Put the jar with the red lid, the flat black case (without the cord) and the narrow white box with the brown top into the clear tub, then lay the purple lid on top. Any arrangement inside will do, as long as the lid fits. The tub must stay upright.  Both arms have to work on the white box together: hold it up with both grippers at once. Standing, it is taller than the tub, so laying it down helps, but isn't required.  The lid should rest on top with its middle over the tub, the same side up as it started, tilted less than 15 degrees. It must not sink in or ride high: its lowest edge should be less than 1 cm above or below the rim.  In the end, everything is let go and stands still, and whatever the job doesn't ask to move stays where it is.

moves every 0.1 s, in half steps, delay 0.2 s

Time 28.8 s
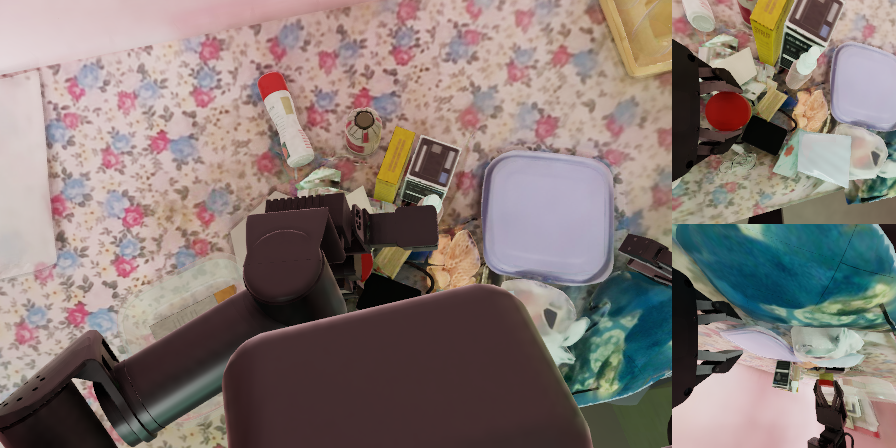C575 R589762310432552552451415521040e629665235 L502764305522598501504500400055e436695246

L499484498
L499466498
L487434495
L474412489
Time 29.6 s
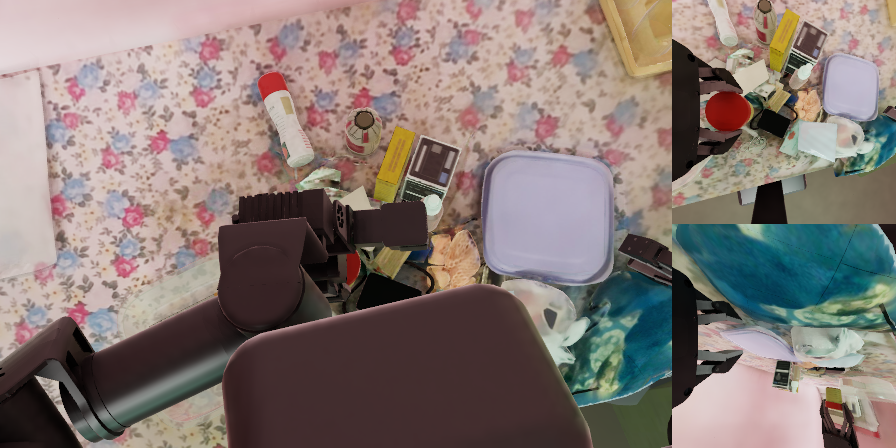C575 R589762310432552552451415521040e629665235 L495746300522597500504499400055e426692247

L396492435498460501490
L398502433498460501490
L396506434500460500490
L398506433500460500490
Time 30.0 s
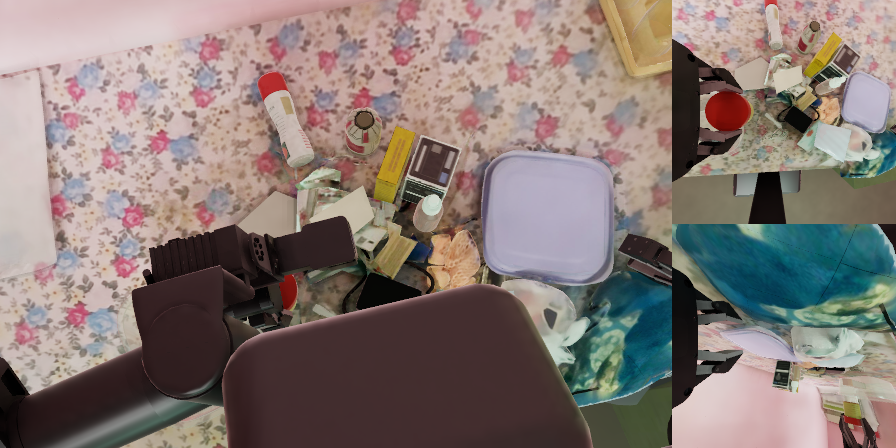C575 R589762310432552552451415521040e629665235 L476740290522597506527500404055e412689235

L399506432497462499490e480492365
L402506433497462499490e493490362
L428508444496472500490
L454506459496482500490
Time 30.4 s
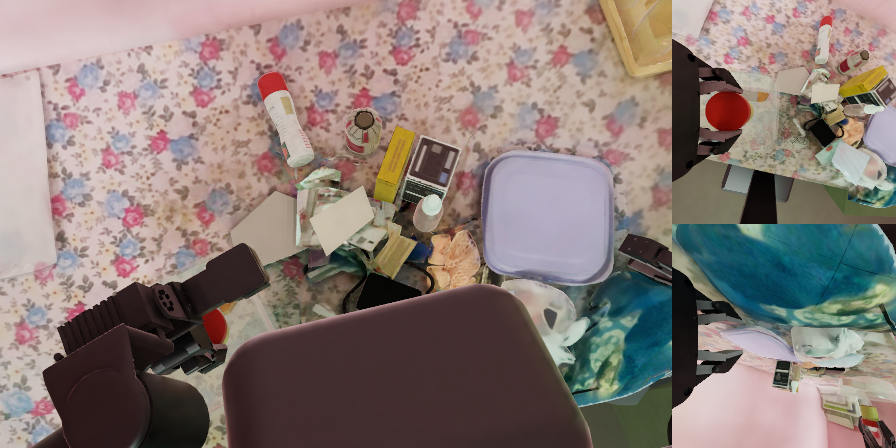C575 R589762310432552552451415521040e629665235 L456740279519597513552501414055e405687214

L477502482500492500490e511498460
L491500493e510502478
L500502496
hold
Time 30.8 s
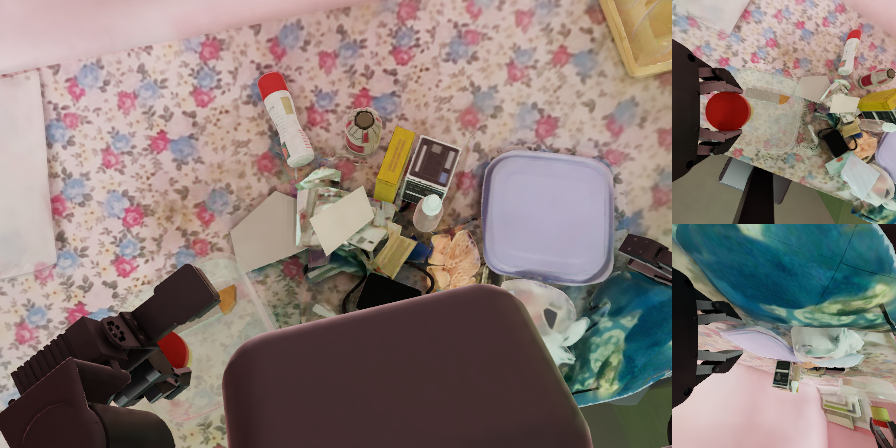C575 R589762310432552552451415521040e629665235 L448741273518597514561500420055e405685200

hold
L498518501
L498538501
L498562496
L498576494
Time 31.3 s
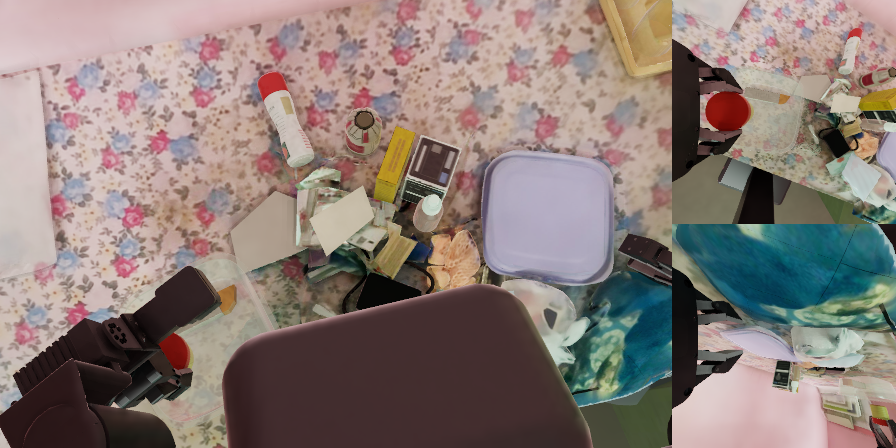C575 R589762310432552552451415521040e629665235 L448743273518597514560501420055e407686198

L499578492e549520466
L499574494e546518476
L500552496
L498530496
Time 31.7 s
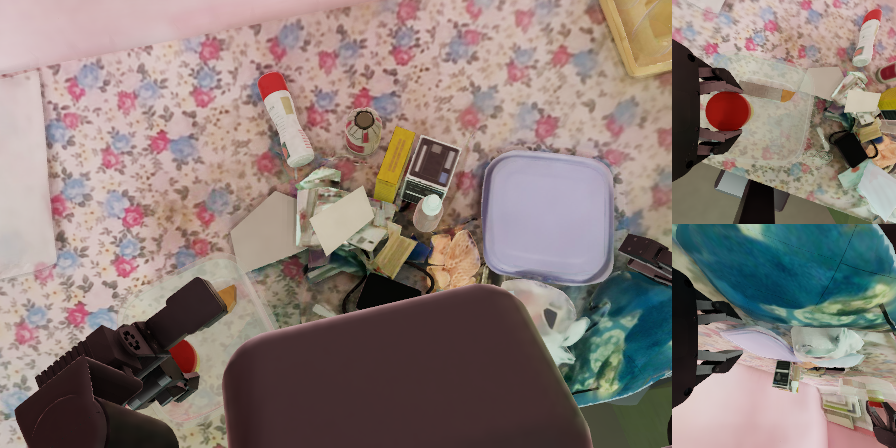C575 R589762310432552552451415521040e629665235 L448758273518597514560501420055e414689192

L498512501500498500515
L497506499500500500515
L498502501500500500513
hold
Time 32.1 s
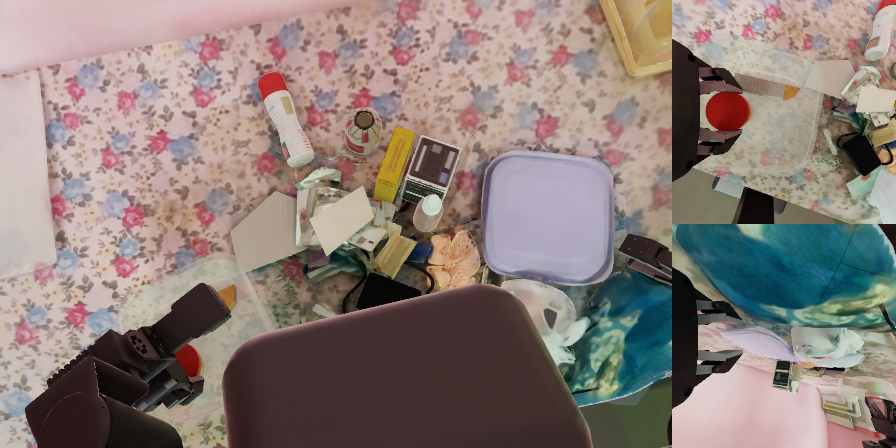C575 R589762310432552552451415521040e629665235 L448763273518597514561500421060e418691191

hold
hold
L498476501
L498452501
L515426509503506501500
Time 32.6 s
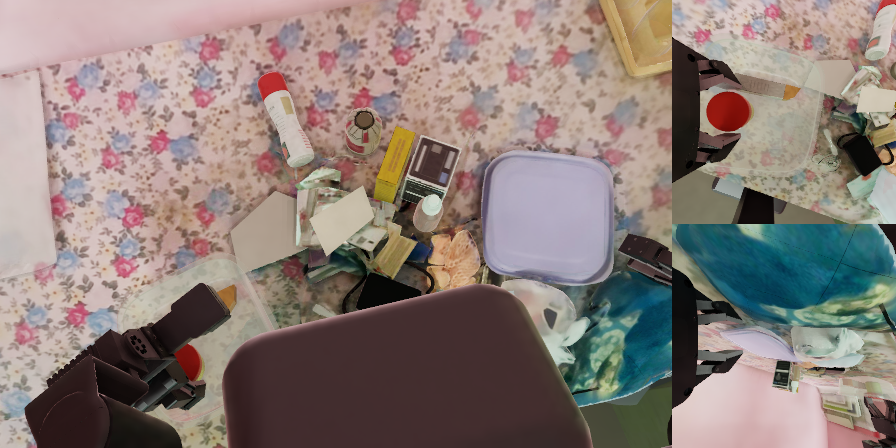C575 R589762310432552552451415521040e629665235 L448763272518597513561499421068e417691192

L531412511501512502500
L575440527503532501500
L608476543503548503500
L624498545501556502500e537536597
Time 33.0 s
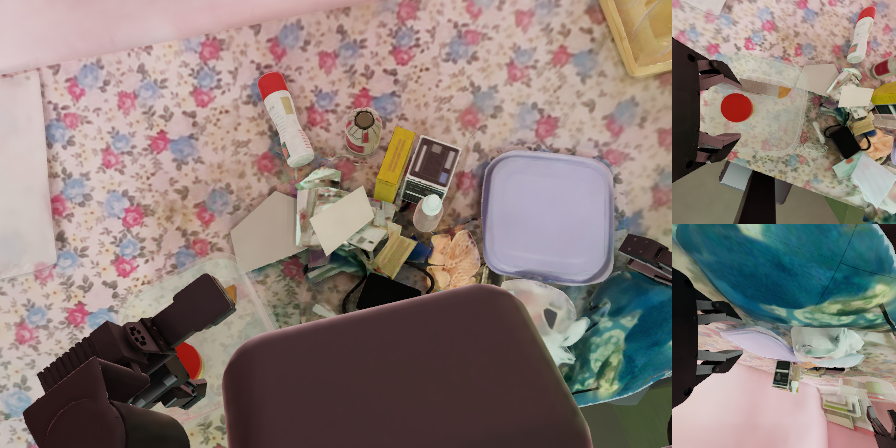C575 R589762310432552552451415521040e629665235 L452750273518598511556499417068e413690198

L623500550503556503500e549534594
L624508547501552502500
L626512546501552502500
L624516547503552503500
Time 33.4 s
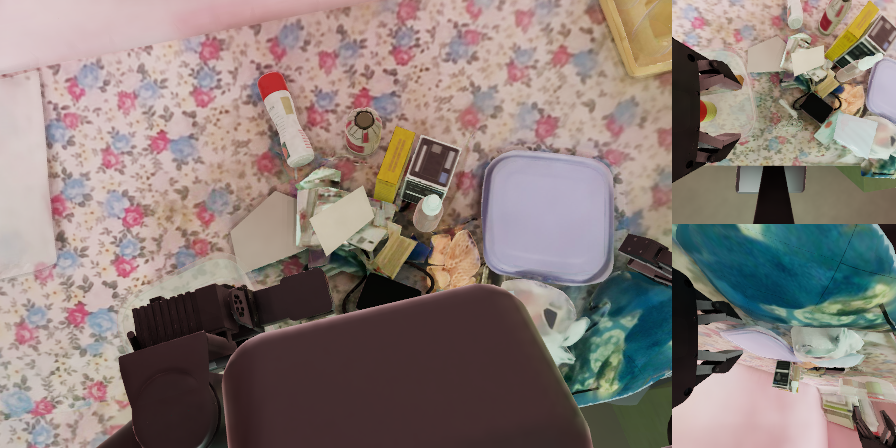C575 R589762310432552552451415521040e629665235 L476749280520598504522499403068e419696216

L624518545503550503500
L618520543501548502500e566494598
L614518543501548502500e566486600
L579512538503536503500
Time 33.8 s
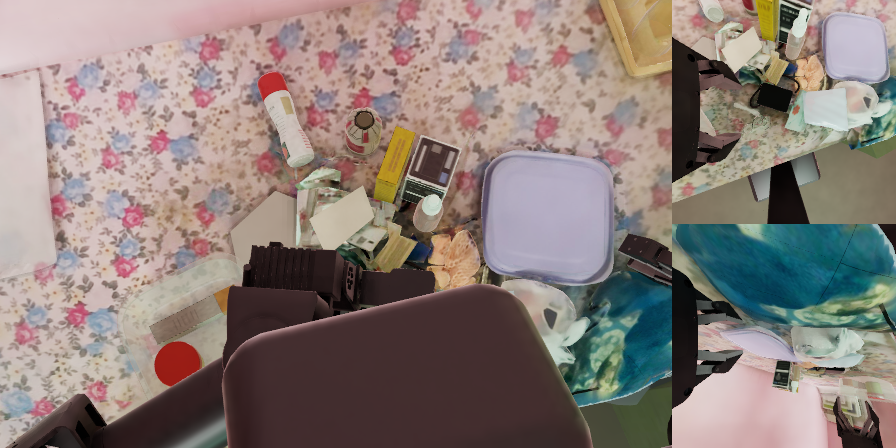C575 R589762310432552552451415521040e629665235 L500753288519598497486499401068e432698233

L555506527503522503500
L524504511501510502500
L510500504e502494514
hold
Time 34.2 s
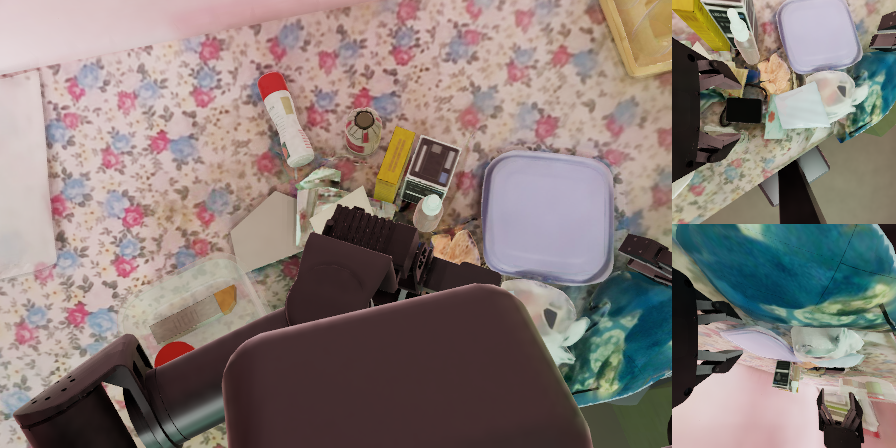C575 R589762310432552552451415521040e629665235 L515756294516598493465499406068e441696246

hold
hold
hold
hold
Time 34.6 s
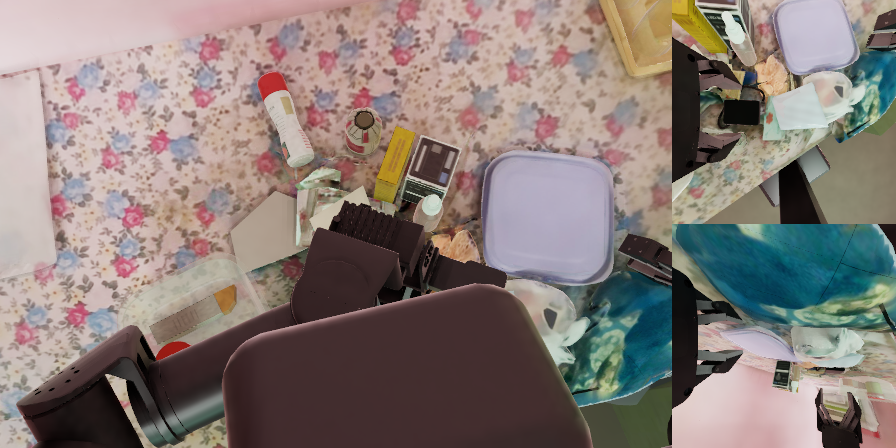C575 R589762310432552552451415521040e629665235 L516756294516598493464499407068e442696248

hold
L506524498
L509548496
L512566488498502501500
L514570487
L511556489
L507538491
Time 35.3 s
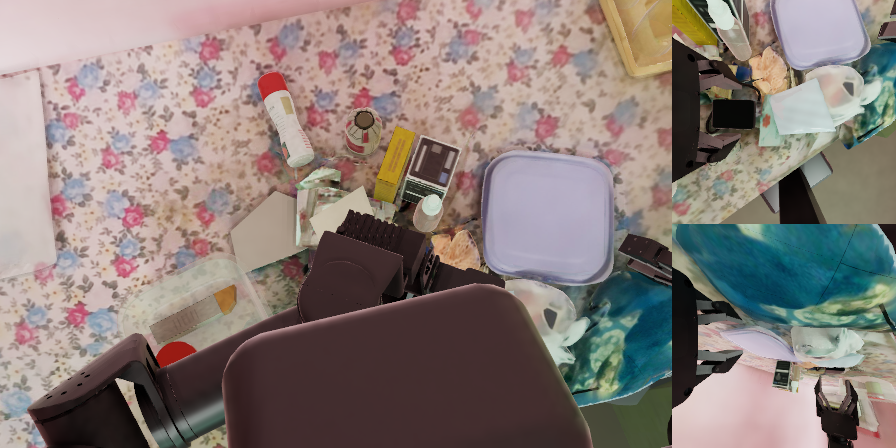C575 R589762310432552552451415521040e629665235 L517765294516599494464500407068e444697247

L507520495500502500460e501496508
L505508496500500500460e498496510
L499500503500500500460
L498500501500500500460
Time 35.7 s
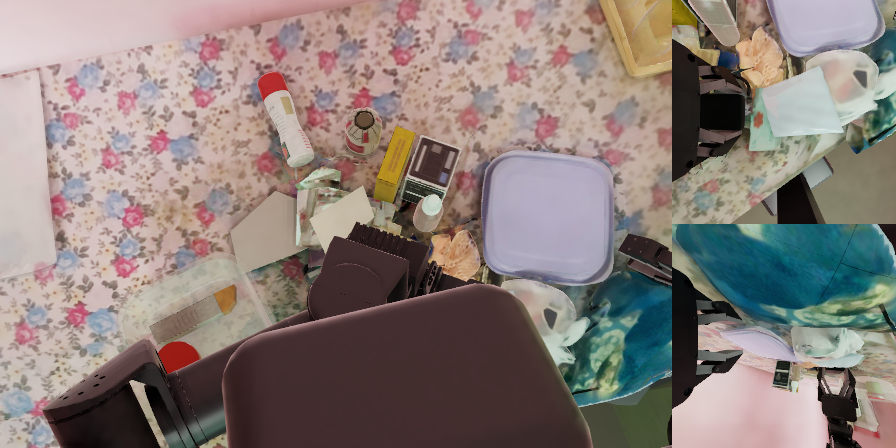C575 R589762310432552552451415521040e629665235 L519772293516598493464500407054e446697246

L499500503500500500460
L499500503500500500460
R496506506 L501482502
R492514512 L501462502
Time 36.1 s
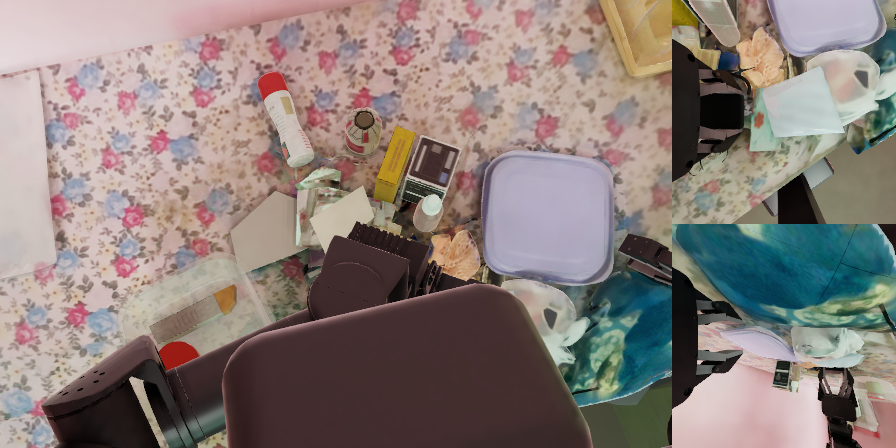C575 R589762310432552552451415521040e629665235 L519772293516598493464500407051e446697247

R486516517 L487428499
R484514518 L469404494
R481514517 L444406491502496499490
R479514518 L427418487502490499490
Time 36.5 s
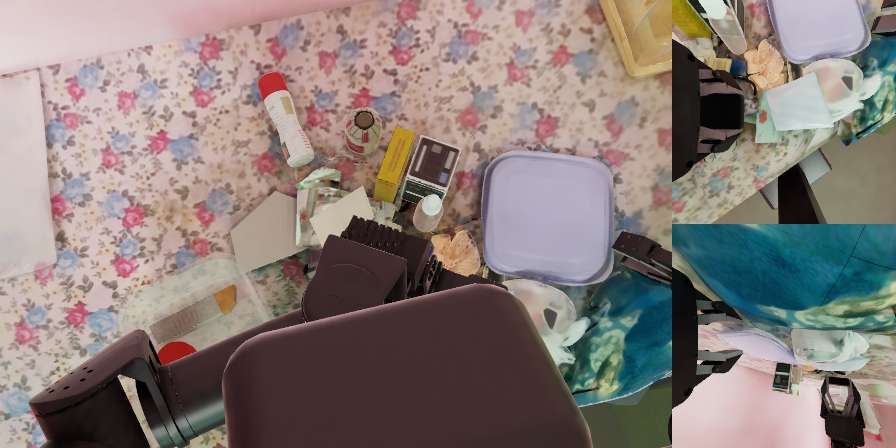C575 R588765312432552552451415521040e627667236 L517762292516598492464499407051e442696247

R483510516 L413450485503470501490e424486485
R488506512 L412476483502454504490e437490475
R489504509502500499460 L408496478500450504490
R489502509500500500460 L410502473499450503490
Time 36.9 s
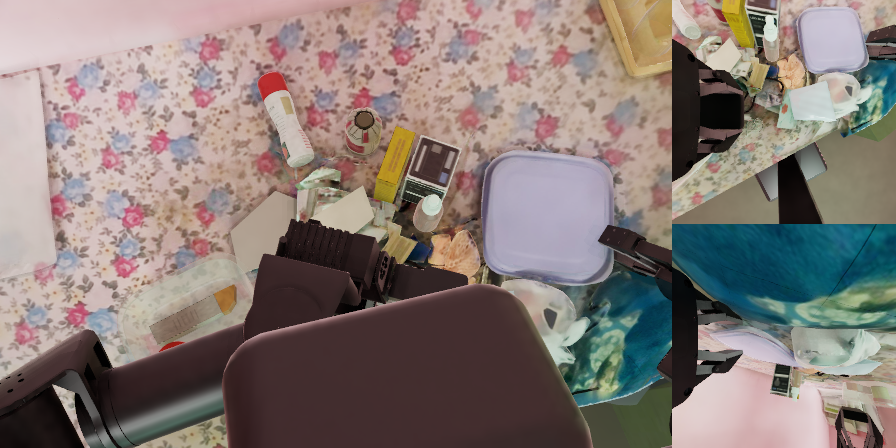C575 R585767315432552552452415521040e625671238 L502749290516599496479500402051e428693245

R491500508500500500472 L408504472498448501490
R495500504499500498484 L409504471498448501490
R498502501499500498484 L410504473499450503490
R501502497500500500484 L415504473499452503490
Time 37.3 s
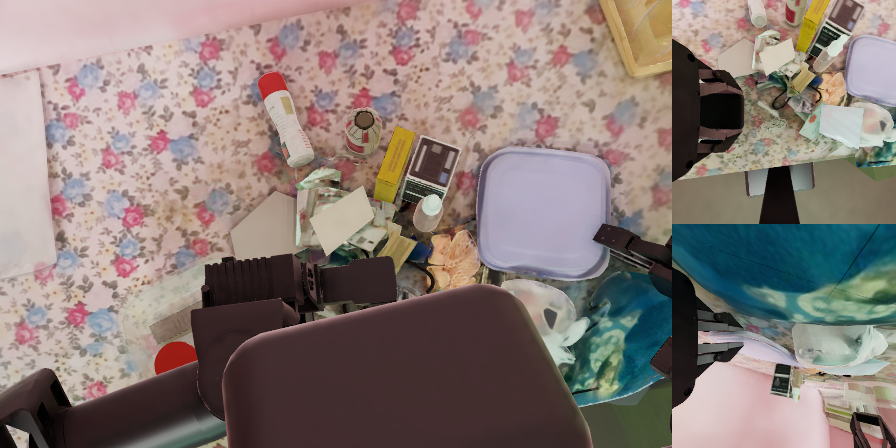C575 R583767316432552553452415521016e624672238 L483748285515599502516500401051e419693236

L438504481498464501490
L460504487498476501490e503510451
L483504490498488501490
L496506491
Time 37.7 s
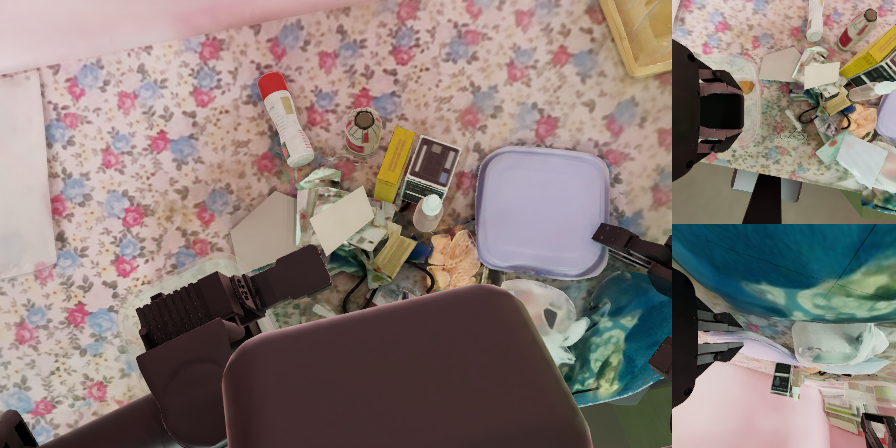C575 R583767316432551553452415521016e624672238 L469748282512599507543501410051e415693227

hold
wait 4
R499490498501500502490 L500520500499498503490
R496480495501500506490 L500540500496496506490
R490456491504502516490 L501562497493498509490
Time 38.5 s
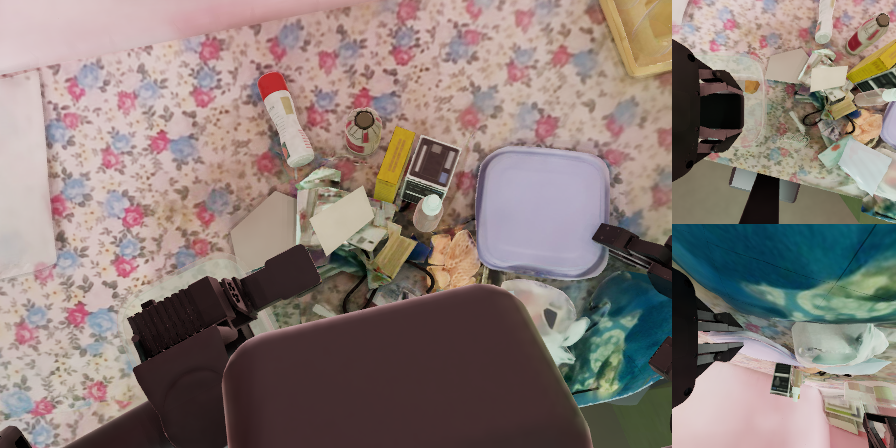C575 R583767316432551553452415521016e625671238 L467750281511599506547500412051e416694224

R486436493508504523490 L502574499492500512490e556526478
R481424486510504528487 L501578497492500512490e563528473
R477418482511502532489 L504578490489498511490
R470412471516500539492 L503554492494498507490
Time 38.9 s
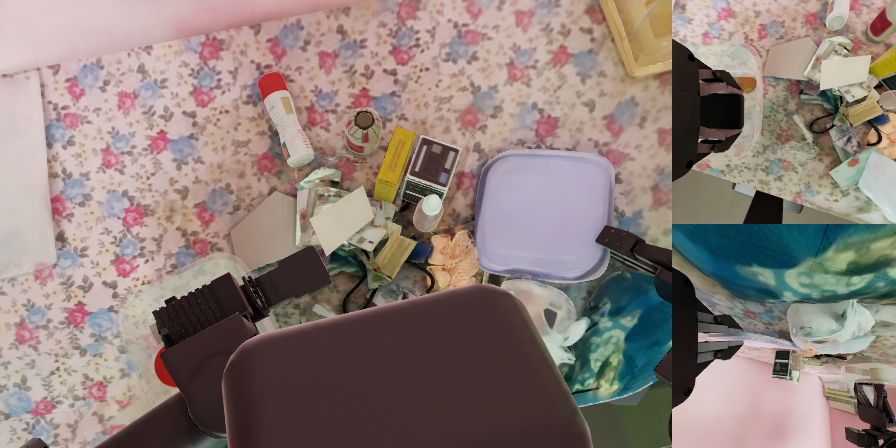C575 R581759314428542555462409519010e626669235 L467762282503600503547501412051e423698222

R464402467521498543493 L504530498
R469420472516498537493 L500512500500500500514e522508475
R476440480512498528493 L499506498500500500510e520506476
R487464495508500514493 L503506492497498499508
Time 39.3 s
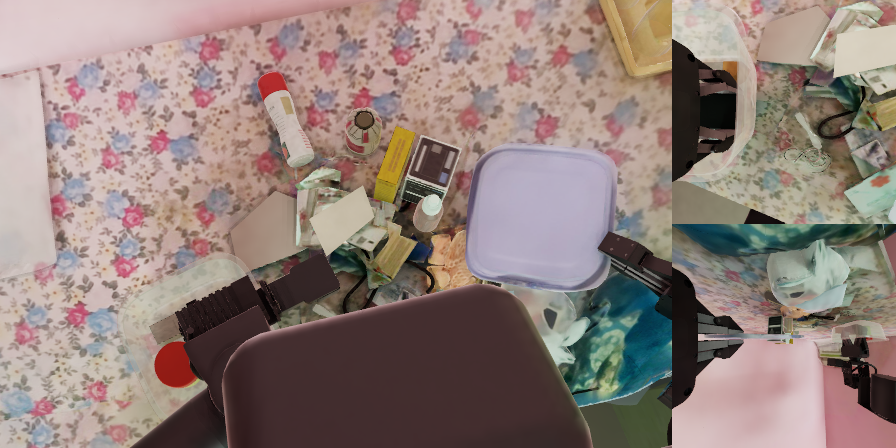C575 R575742307420516558487401509008e627666229 L467771281499600500548501412051e430700219

R493482503504500505493 L501502497
R497486508
R497486508
R499488507
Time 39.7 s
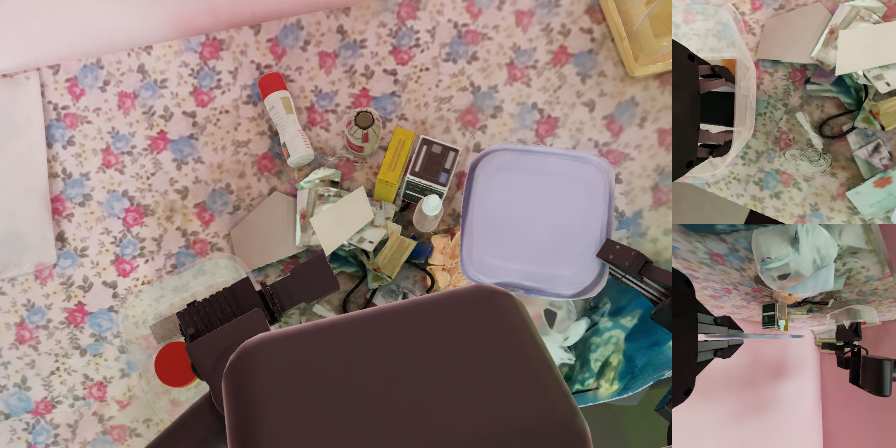C575 R573738304419508558494400505008e627665227 L467772281499600499548500412059e432701217

R499488509
R498488510
R498488510
R498488510
R498488510
R499488509
R499490507
R498492505
R499494503
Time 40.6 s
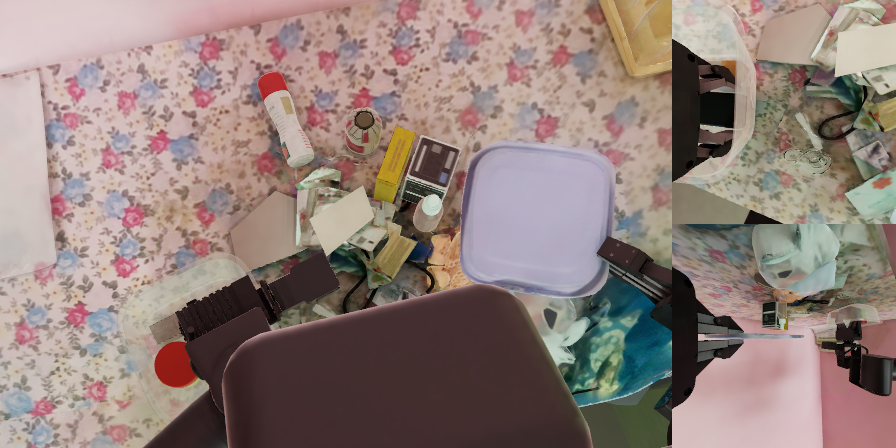C575 R573737305419507558495400505008e627665227 L467772281499600499548500412059e432701217

R499494503
R499496503
R499496503
R499496503
R499496503
R499496503
R499496503
R499496503
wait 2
R478498490501494502493 L500480500502500495500
R457496481501486502493 L502458499505500491500
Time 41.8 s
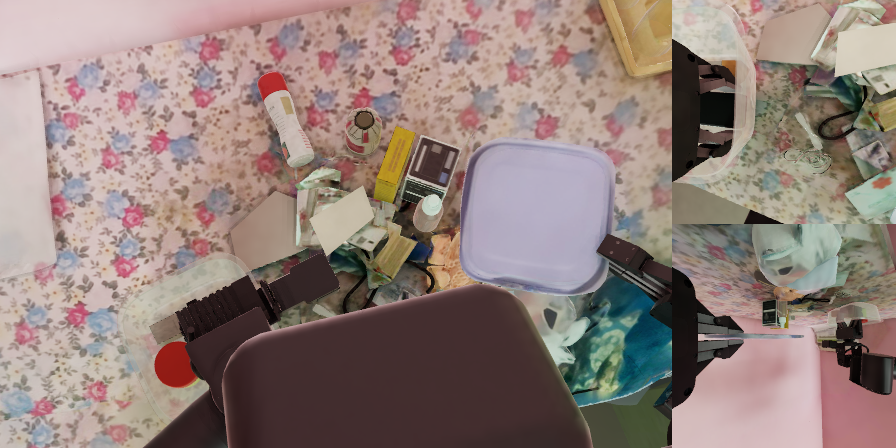C575 R573736305419506558495400504008e627665228 L467772281499600499548500412059e432701217

R424498465498476501493 L500426500509500485500
R401498457497468499493 L500404500510500483500
R390496456500466500493 L481400510510504483500e458484472
R390496460501466502493 L467406519510510483500e450478474
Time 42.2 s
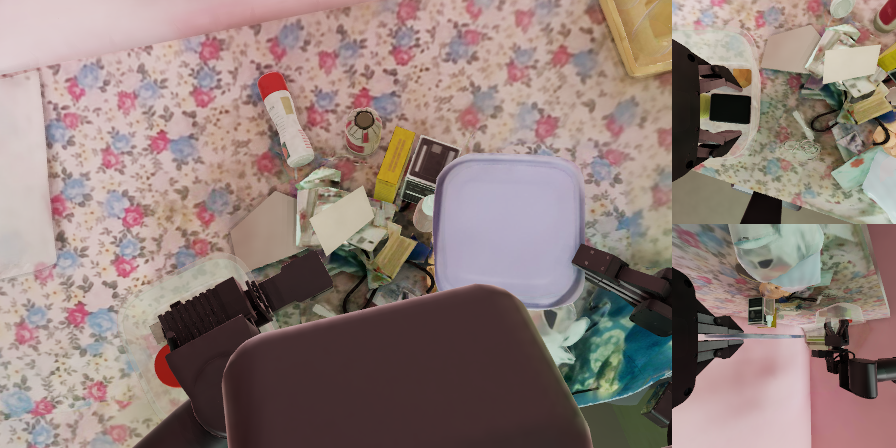C575 R562736301412506548495400504008e627666229 L468761281507600503548499412059e427699215

R387498463501466502493 L429428528507518486500
R386500468501466502493 L404446539507526491500
R386500472501466502493 L384454549507526495500
R385502475501464502493 L385454547507526495500e411434501
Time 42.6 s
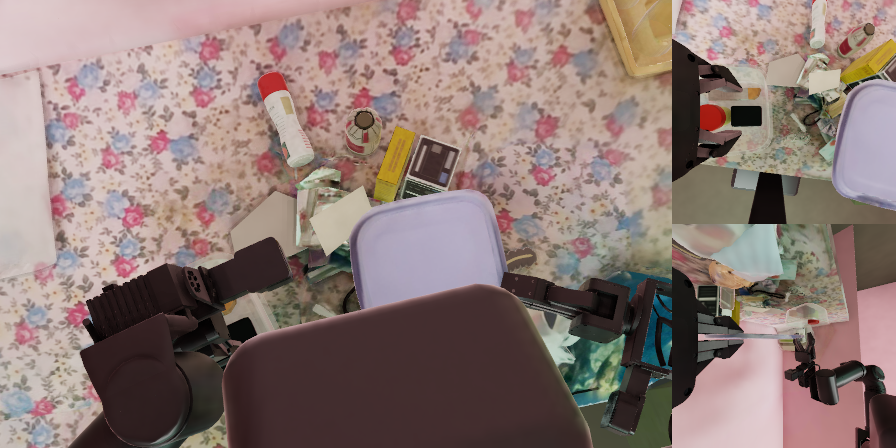C575 R541736293404507526494400503008e624671234 L460745284520598505537498407059e415693212

R386502481501466502493 L386456549507522495500e420434506
R391504488501468502493 L387456550506520498500
R421502492503478501493 L416468538504512500500
R447502499502486499493 L442478527503508501500
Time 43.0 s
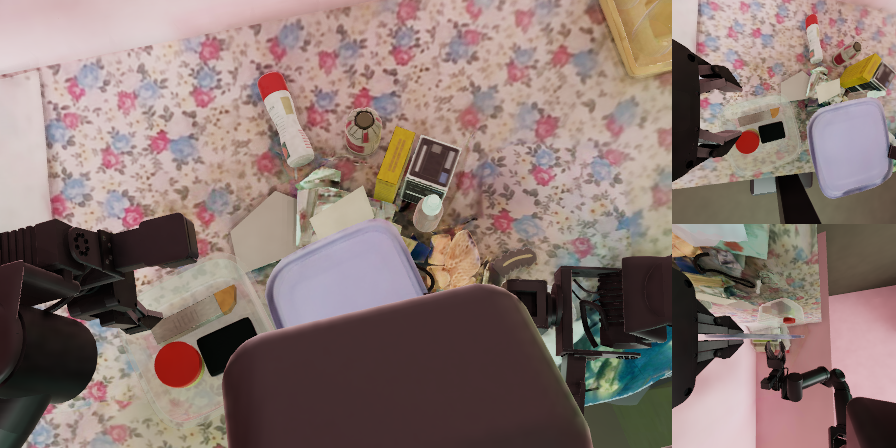C575 R518737287400506502494400502008e616681242 L440737292527596503518498402059e399682211

R477506497499492498493 L476490510
R491504499 L488494507e490488502
R499504498
R500502496
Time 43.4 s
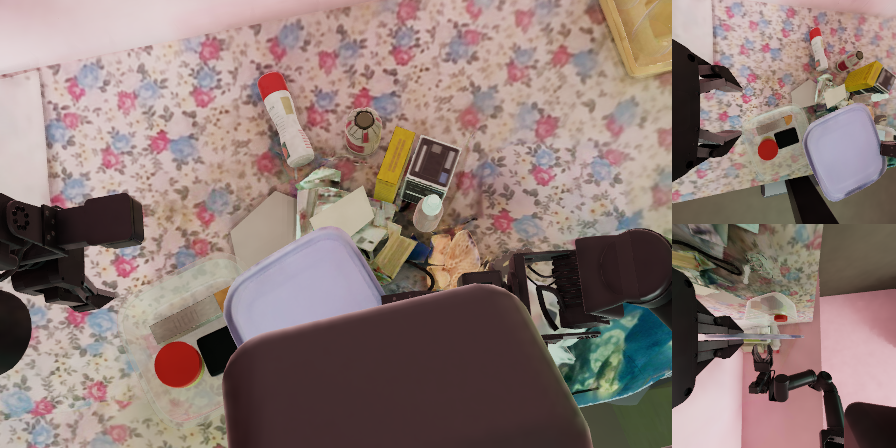C575 R509737287400506493494400500008e610686248 L430733297527596503513499401059e395677213

R500502496
R500504496
R500504496
R500504496
R500504496
R500504496
R500502496
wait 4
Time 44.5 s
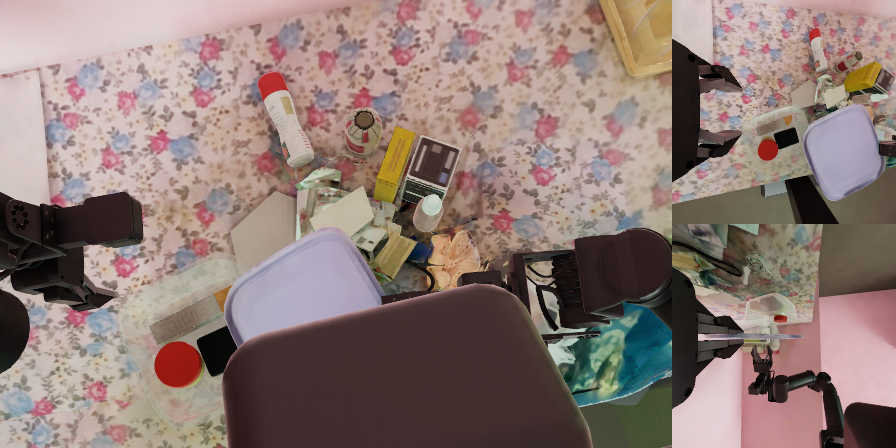C575 R509737287400506493494400501008e610687248 L430733297527596503513500401059e394677213

R480504498
R462508499
R434512498
R415516499
R403514498500502500493
R406514499
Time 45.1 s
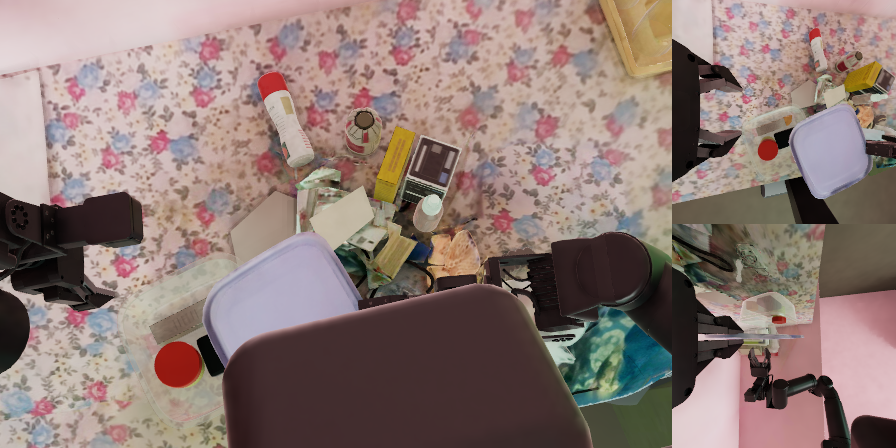C575 R500740286401507492493400501008e604690248 L430733297527596503513500401059e394677213

R408518498
R408522498
R435528500501502497493
R463534500501500493493
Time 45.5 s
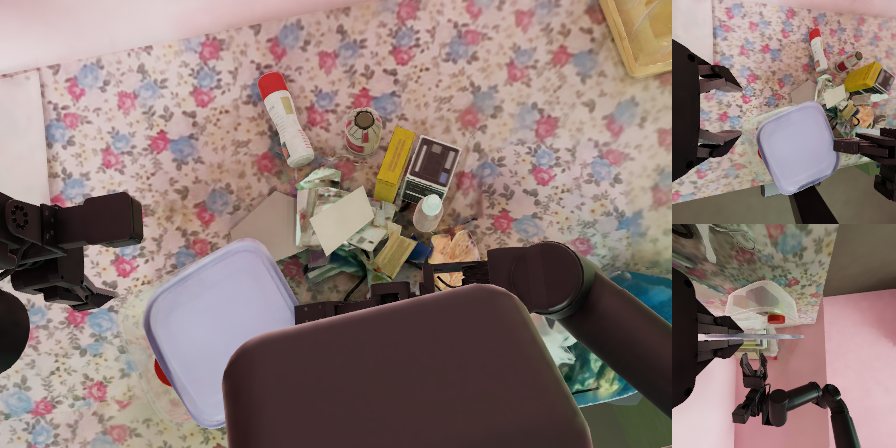C575 R482744285401508493492400501008e592697249 L430733297527596503513500401059e394677213

R488528503501500493493
R495514504
R500506504
R499504503
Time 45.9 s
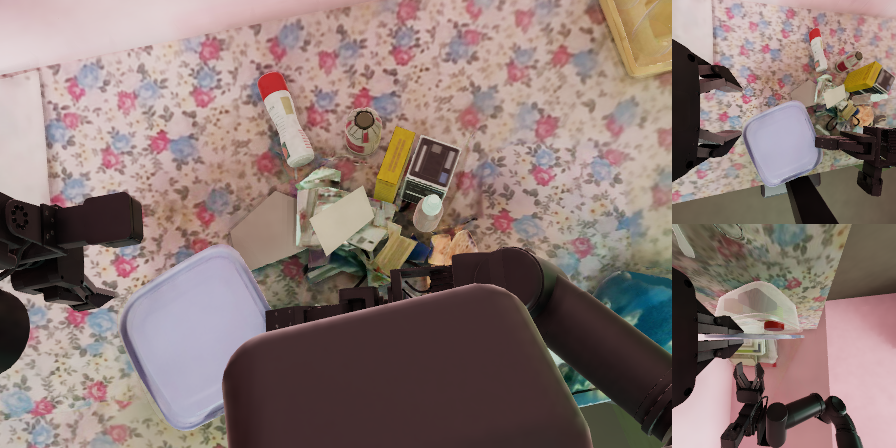C575 R475749284401511493489401500008e585699250 L430733297527596503513500401059e394677213

hold
hold
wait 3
R501500502501500487514
R498498501502500475513
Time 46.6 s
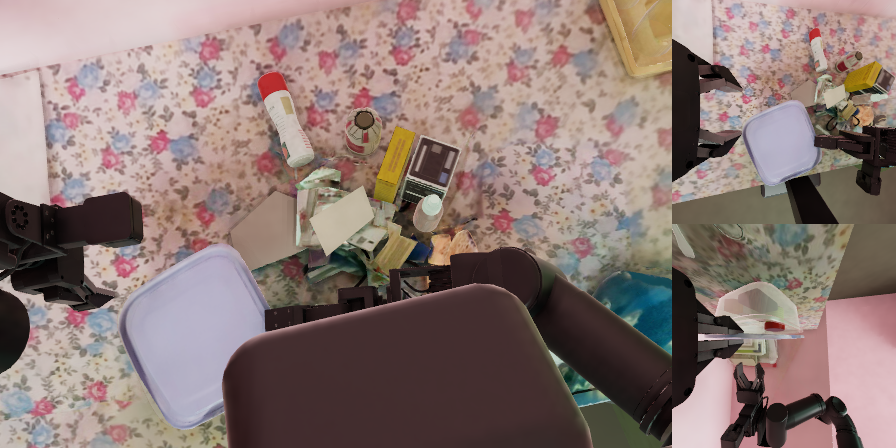C575 R475749284401511493489401500008e585699250 L430733297527596503513500401059e394677213

R497494499502500469518
R495496498502500464510
R496494500503500462511
R497498499504500459507
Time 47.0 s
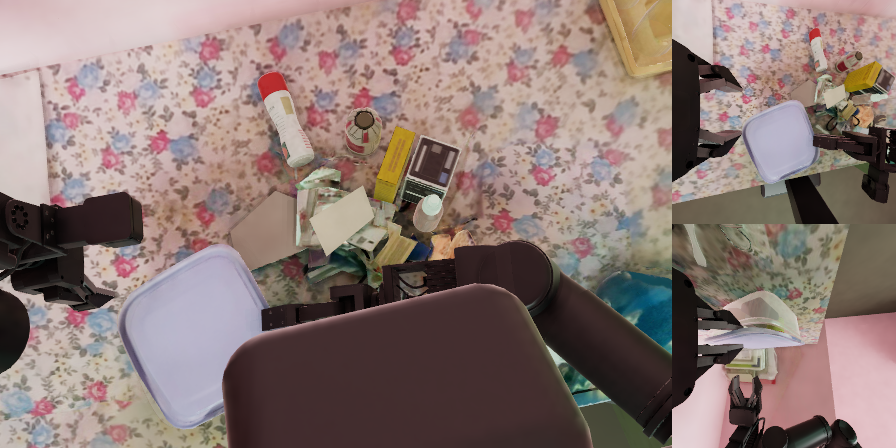C575 R474751285405531494469405499023e586699248 L430733297527596503513500401059e394677213

R513500499503500471505
R526500500501500482500
R540502502499500492500
R543498504
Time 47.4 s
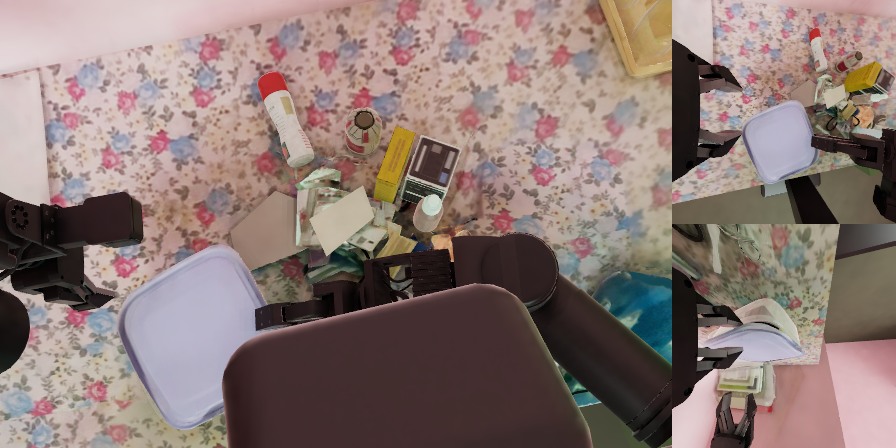C575 R475751285416553494447415497031e586699246 L430733297527596503513500401059e394677213

R554478503500500504500
R562458502501500506500
R565454505501500506500
R562456504501500506500
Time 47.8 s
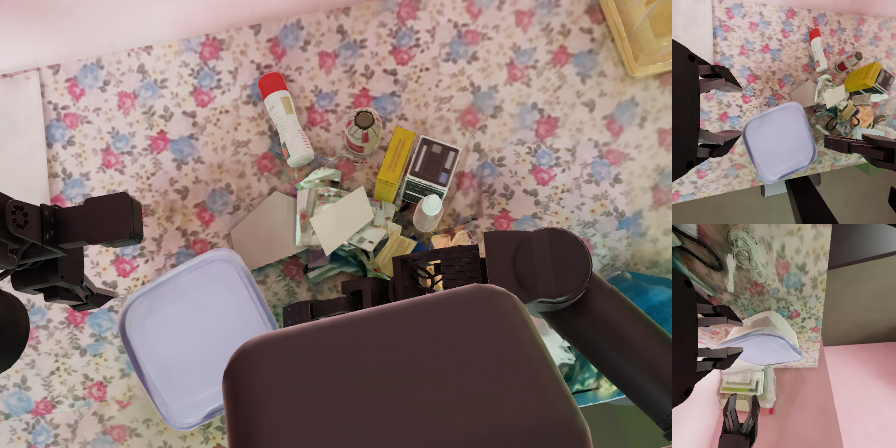C575 R484748285416554494446416497032e593697246 L430733297527596503513500401059e394677213

R546468502
R530478500
R514486498
R506494498e512492503
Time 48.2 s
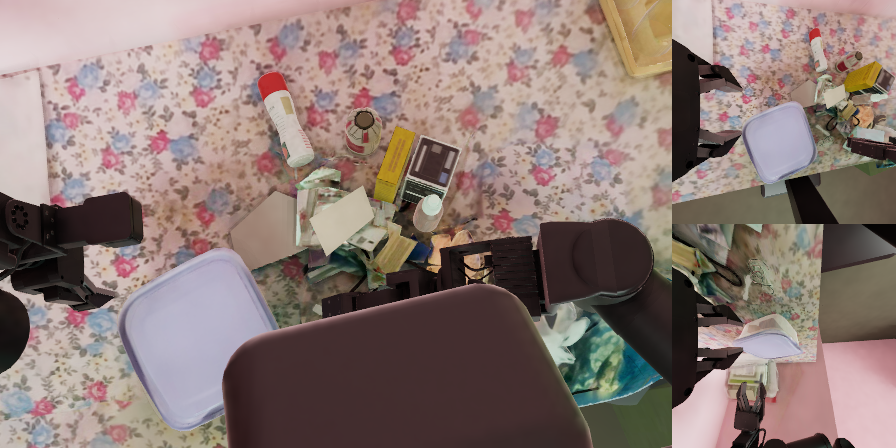C575 R495741286414552495449414497032e602692244 L430733297527596503513500401059e394677213

R501496497
R498496496
R497494499
R497494499
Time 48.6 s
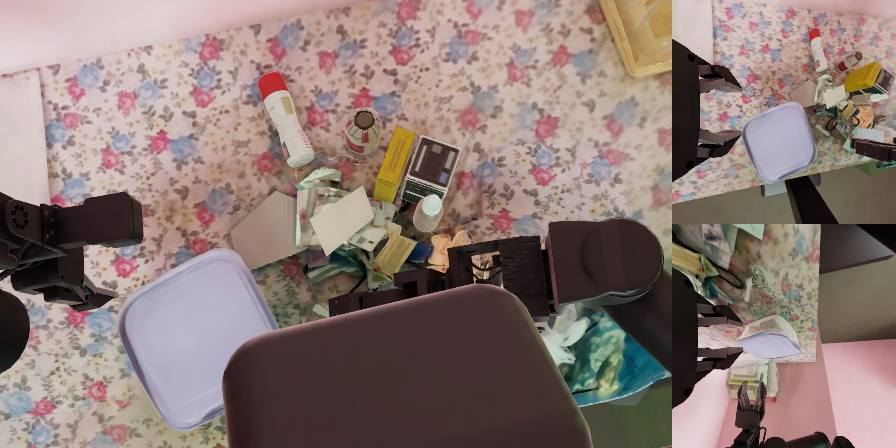C575 R496741286415552495448414497032e604691245 L430733297527596503513500401059e394677213

R497494499
R497494499
R497494499
hold
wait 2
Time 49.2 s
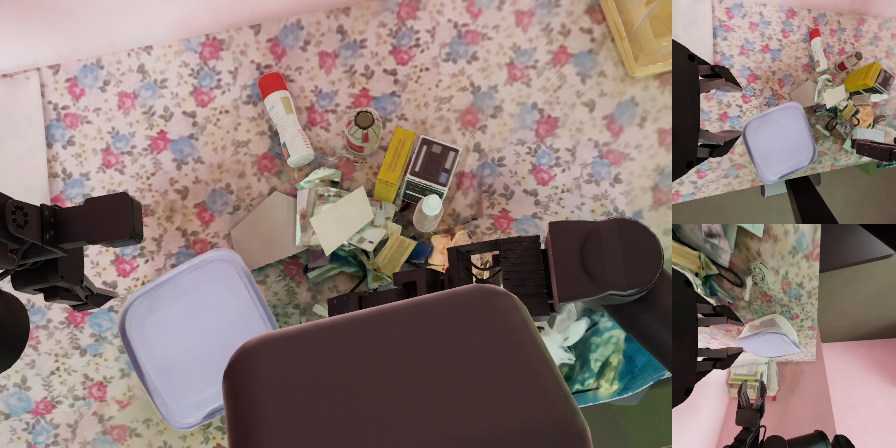C575 R496740286414551494449414497032e604691245 L430733297527596503513500401059e394677213

hold
hold
hold
hold
